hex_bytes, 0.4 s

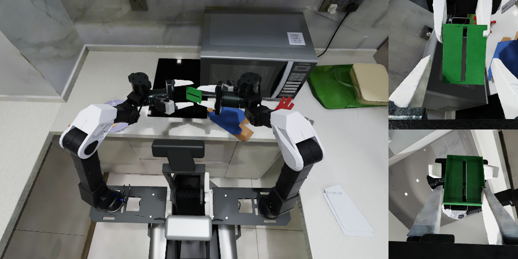R 11 593 474, -97 12 23, -1 88 -48, 50. L -33 602 491, 97 12 20, -2 88 -47, 77. Camera 888, -2 87 49, 100 2 0

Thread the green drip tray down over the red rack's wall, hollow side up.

80080080080080080098A8087FC69A8027FD8003C7
